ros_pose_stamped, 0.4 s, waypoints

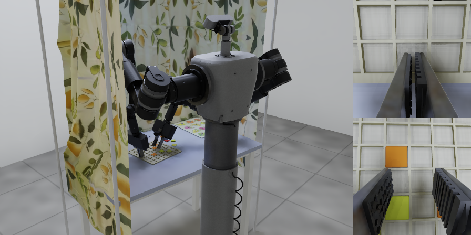R 422 73 47, 2 51 -86, 99 8 6, 34. L 424 181 21, 3 -24 -97, -99 -10 0, 3. Camera -1028 1153 875, 72 -61 -34, -65 -76 0
right_pose: {position: {x: 0.4223, y: 0.0726, z: 0.0474}, orientation: {x: -0.649, y: -0.714, z: -0.200, w: 0.170}}
right_gripper: {position: 0.0344}
left_pose: {position: {x: 0.4236, y: 0.1807, z: 0.0205}, orientation: {x: 0.737, y: -0.664, z: 0.092, w: 0.081}}
left_gripper: {position: 0.0032}

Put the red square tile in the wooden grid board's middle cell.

right_pose: {position: {x: 0.4846, y: -0.0142, z: 0.0498}, orientation: {x: -0.691, y: -0.699, z: -0.134, w: 0.125}}
right_gripper: {position: 0.0341}
left_pose: {position: {x: 0.4235, y: 0.1809, z: 0.0205}, orientation: {x: 0.737, y: -0.665, z: 0.091, w: 0.081}}
left_gripper: {position: 0.0013}
